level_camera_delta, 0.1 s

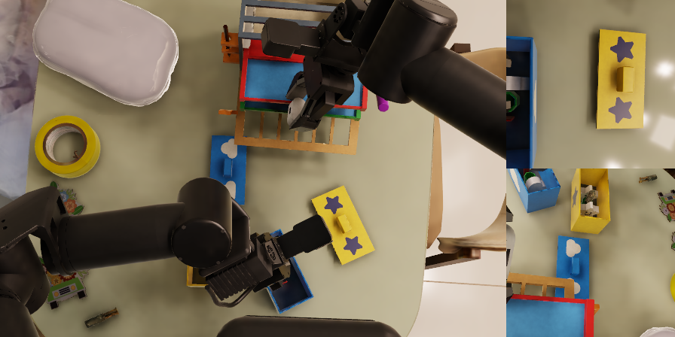R 72 920 306, -40 87 -28, -6 28 96, 53. L 42 1054 80, 28 95 14, 43 1 -90, 28. Camera 1168, 0 97 22, 100 0 0

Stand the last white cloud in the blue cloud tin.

R499501491489514508459 L500500500500500500501
